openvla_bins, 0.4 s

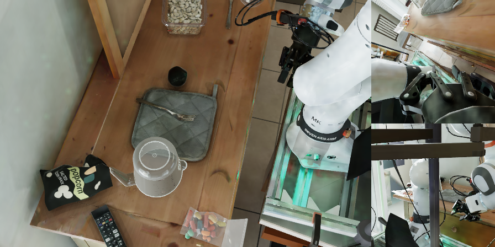R 290 -121 1329, -37 91 19, -31 -32 90, 48. Camera 1122, 0 -49 -87

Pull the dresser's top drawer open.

112 133 156 132 151 208 139
